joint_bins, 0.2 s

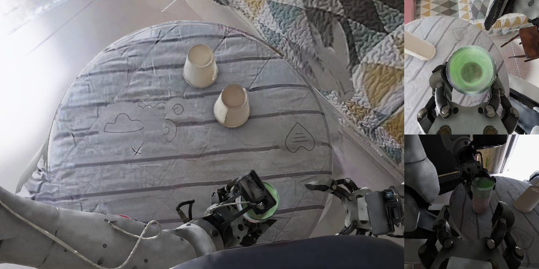R joints -48 -24 1 -81 -80 -33 -67, 244 -173 119, 0 100 -4, 100 0 1, 102. L joints 9 -72 40 -110 7 41 7, 280 -83 89, 41 -67 -62, -86 -50 -4, 79. Camera 192 28 1028, 24 -2 -97, -10 -99 0

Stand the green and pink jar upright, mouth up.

128 128 128 128 128 128 128 219 129 128 128 129 128 127 129 106
